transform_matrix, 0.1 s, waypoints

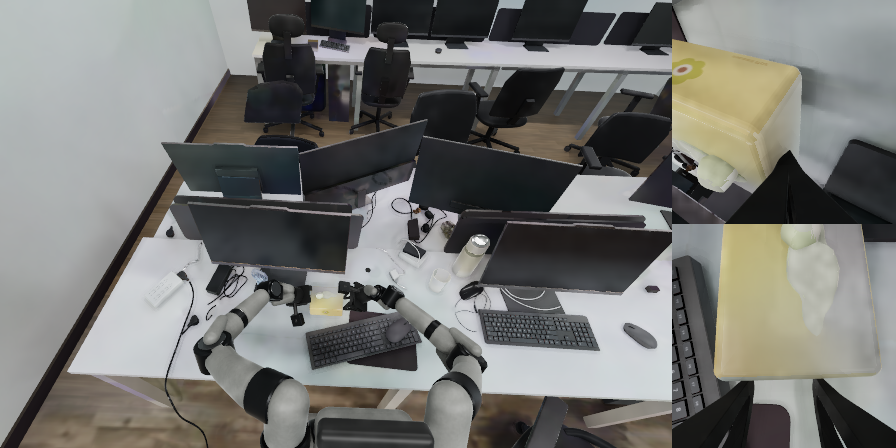R 477 30 67, 0 62 -78, 100 -2 -1, 43. L 488 174 72, 32 -44 -84, 2 89 -46, 0. Camera -50 76 1176, 64 1 -77, 5 -100 3
right matrix: 0.019 1.000 0.001 0.477 0.781 -0.015 0.625 0.030 0.625 -0.011 -0.781 0.067; gripper: 0.043
left matrix: -0.947 0.023 0.321 0.488 -0.129 0.887 -0.444 0.174 -0.295 -0.462 -0.836 0.072; gripper: 0.000

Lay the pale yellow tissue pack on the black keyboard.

right matrix: 0.000 1.000 0.000 0.464 0.775 0.000 0.631 0.035 0.631 0.000 -0.775 0.079; gripper: 0.042
left matrix: -0.947 0.044 0.318 0.475 -0.116 0.877 -0.466 0.161 -0.299 -0.478 -0.826 0.082
